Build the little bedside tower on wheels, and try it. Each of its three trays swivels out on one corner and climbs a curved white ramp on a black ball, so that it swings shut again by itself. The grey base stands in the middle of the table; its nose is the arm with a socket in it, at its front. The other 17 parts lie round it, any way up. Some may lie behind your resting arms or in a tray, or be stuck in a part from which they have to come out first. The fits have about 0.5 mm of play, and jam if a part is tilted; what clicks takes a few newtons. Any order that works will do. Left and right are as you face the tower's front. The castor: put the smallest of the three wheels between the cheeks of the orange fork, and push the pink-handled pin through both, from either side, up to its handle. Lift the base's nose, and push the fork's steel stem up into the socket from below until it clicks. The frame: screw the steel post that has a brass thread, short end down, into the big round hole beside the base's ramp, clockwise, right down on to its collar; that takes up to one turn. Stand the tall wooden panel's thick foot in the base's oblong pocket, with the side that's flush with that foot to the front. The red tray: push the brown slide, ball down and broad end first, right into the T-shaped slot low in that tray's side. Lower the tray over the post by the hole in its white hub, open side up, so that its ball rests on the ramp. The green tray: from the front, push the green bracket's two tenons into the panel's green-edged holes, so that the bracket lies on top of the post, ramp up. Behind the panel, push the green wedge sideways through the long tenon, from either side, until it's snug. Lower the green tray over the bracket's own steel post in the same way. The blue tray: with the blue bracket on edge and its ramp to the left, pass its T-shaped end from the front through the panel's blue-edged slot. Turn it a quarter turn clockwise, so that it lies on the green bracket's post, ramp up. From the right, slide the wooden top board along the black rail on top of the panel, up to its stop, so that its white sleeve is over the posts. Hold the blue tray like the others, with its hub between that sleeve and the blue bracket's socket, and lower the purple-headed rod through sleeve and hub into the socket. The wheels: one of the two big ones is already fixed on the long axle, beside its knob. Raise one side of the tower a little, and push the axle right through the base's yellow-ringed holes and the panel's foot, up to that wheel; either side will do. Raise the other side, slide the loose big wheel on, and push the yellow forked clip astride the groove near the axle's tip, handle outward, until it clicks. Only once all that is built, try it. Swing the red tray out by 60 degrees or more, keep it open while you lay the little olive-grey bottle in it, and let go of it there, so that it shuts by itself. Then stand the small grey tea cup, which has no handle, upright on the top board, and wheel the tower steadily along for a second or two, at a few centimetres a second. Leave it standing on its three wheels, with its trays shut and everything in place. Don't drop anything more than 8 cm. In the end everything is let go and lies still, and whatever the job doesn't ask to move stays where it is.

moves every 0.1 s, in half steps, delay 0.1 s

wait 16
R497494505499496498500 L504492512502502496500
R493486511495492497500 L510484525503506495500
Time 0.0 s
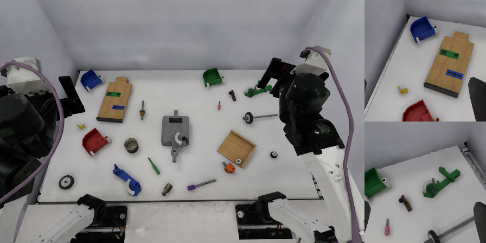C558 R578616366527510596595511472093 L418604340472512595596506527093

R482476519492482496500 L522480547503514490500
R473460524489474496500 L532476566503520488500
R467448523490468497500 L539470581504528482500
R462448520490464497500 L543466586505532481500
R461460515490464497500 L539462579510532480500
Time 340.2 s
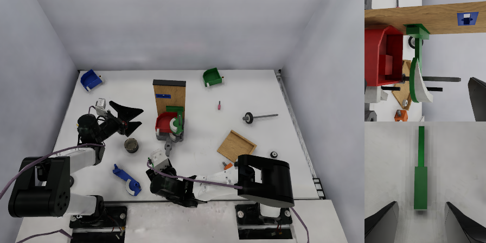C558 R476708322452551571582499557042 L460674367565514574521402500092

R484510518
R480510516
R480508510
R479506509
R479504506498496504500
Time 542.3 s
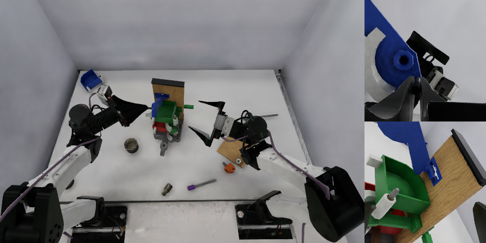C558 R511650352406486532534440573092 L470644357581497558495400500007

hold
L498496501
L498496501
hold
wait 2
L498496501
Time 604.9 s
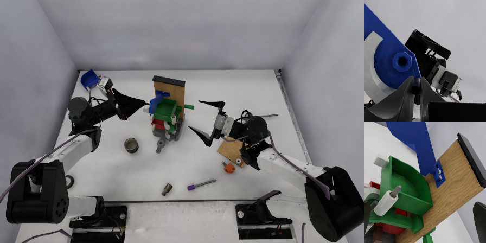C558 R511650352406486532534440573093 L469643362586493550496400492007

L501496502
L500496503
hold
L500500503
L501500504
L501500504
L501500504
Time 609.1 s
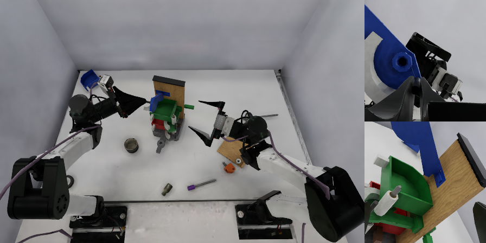C558 R511650352406486532534440573093 L469643364587493550496400491007

L498498507
L499498506500498500494
L501498504
L501496504501498504494
L499496506500498503494
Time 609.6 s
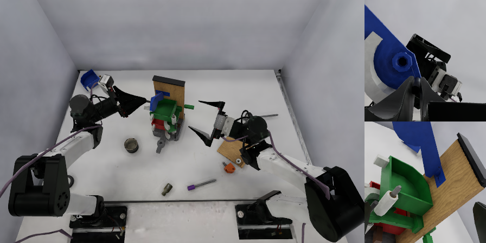C558 R511650352406486532534440573093 L469643364586492550496400491007

L498498507500498500494
L497498505
L495498507499498496494
L498498507499498498494
L498498507
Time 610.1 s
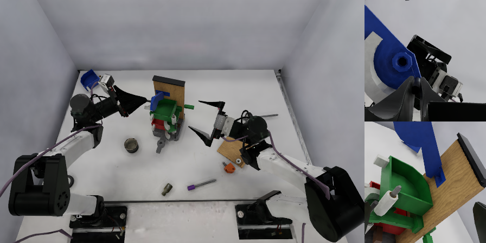C558 R511650352406486532534440573093 L470643365586492550496400491007

L498496504
L498496504
L498498504
L498498504
L498498504
L498498504
L498496504
L498498504
L498498504
L498498504
L498498504
L498496504
L498498504
L499496506500498503494
L501496504
L499498506
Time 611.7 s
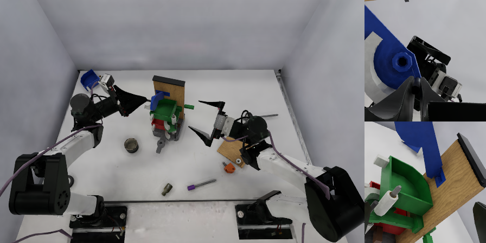C558 R511650352406486532534440573093 L470643365586492550496400492007

L498500504503498500494
L497500505502498499494
L497500505502498496494
L497500505502500499494
L498500507
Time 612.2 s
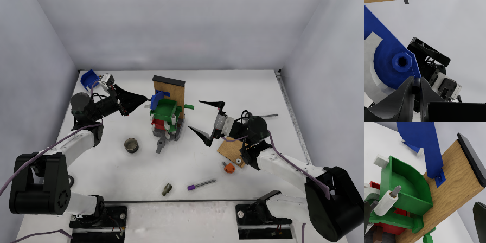C558 R511650352406486532534440573093 L470643366586492550496400492007

L499500506502498503494
L501498504
L499500506
L498500507500498500494
L497500505
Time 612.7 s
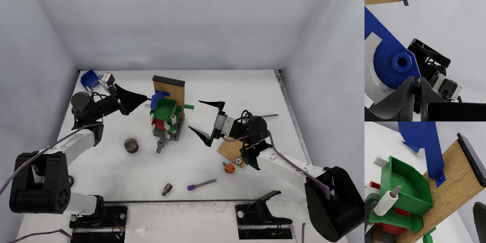C558 R511650352406486532534440573093 L470643366586492550496400492007

L496502508500498497494
L498500507
L498500507503500500494
L499500506
L498500504
L498500504
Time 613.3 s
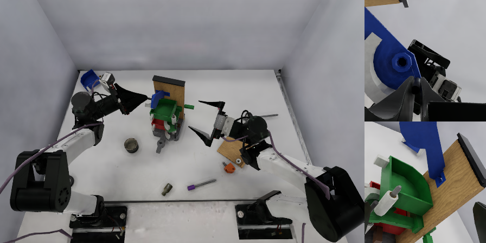C558 R511650352406486532534440573093 L470643367586492550495400491007

L498500504
hold
hold
hold
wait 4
L497504500
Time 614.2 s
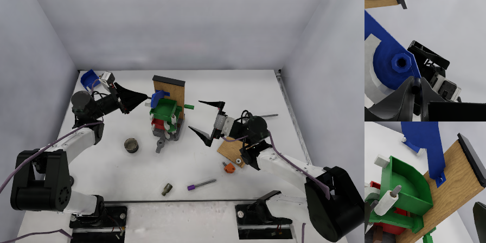C558 R511650352406486532534440573093 L470642368586491550496401491007

L499504498
L503504498502498506494
L508502497503498510494
L512502496506498513494
L515502493505498516494
L515502493505498516494
L515502493504496518494
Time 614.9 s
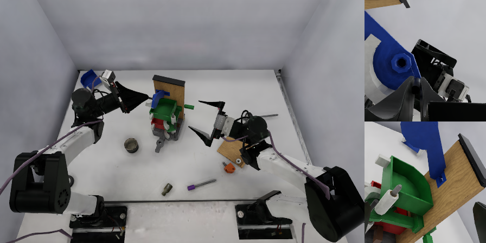C558 R511650352406486532534440573093 L471642367587495549501401487007

L513502494504496518494
L513502494504494518494
L513502494502496519494
L513502494502496519494
L513502494502496519494
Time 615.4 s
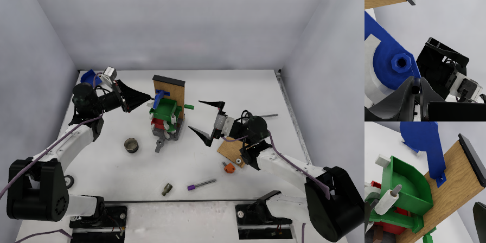C558 R511650352406486532534440573093 L473642367587502549511402483007

L513504494504496518494
L512504493504496518494
L512506493504496518494
L513506494504496518494
L513506494503496520494
